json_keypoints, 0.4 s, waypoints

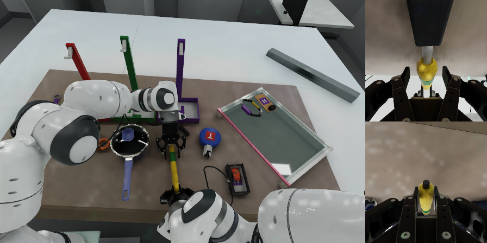R 227 -8 51, 64 12 -76, -17 99 0, 24. L 376 18 25, -76 -13 -64, 17 -99 0, 60. Camera 5 0 851, 57 -2 -82, 4 -100 5
{"right": {"points": [149.4, -22.2, 142.3, 230.5, -30.3, 51.4, 222.9, 13.5, 51.6]}, "left": {"points": [467.1, 33.9, 101.6, 382.7, -21.3, 25.1, 369.3, 57.9, 24.9]}}

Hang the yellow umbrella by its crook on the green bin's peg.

{"right": {"points": [149.4, -22.2, 142.1, 228.3, -18.6, 51.2, 224.8, 1.6, 51.2]}, "left": {"points": [469.3, 32.1, 100.0, 384.5, -22.7, 23.8, 371.3, 56.2, 23.7]}}
